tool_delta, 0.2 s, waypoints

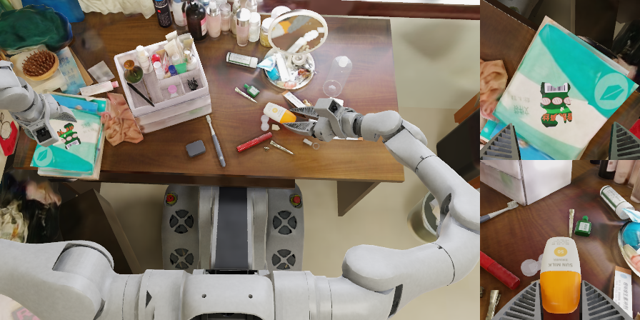R 174 1256 566, -67 64 37, 47 -1 88, 41. L -501 1149 488, -9 98 15, -87 0 -49, 101. Camera 1306, 1 95 32, 100 -1 0

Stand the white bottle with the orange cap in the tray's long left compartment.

R553484482501499474496 L500500500500500500501
